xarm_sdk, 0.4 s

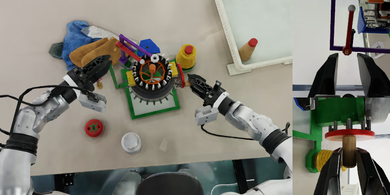R 345 -98 131, 67 71 -22, 26 6 97, 16. L 359 121 272, 63 -77 -4, -6 1 -100, 25. Camera 90 39 927, 26 -1 -96, -4 -100 0
right.set_servo_cartesian([344.5, -97.8, 130.7, 102.7, -8.4, 135.1])
right.set_gripper_position(166)
left.set_servo_cartesian([359.2, 121.2, 272.2, -92.6, -2.3, -140.7])
left.set_gripper_position(258)

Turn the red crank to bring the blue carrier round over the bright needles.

right.set_servo_cartesian([348.5, -96.5, 142.0, 102.7, -8.4, 135.1])
right.set_gripper_position(0)
left.set_servo_cartesian([359.2, 121.1, 272.2, -92.6, -2.4, -140.8])
left.set_gripper_position(270)
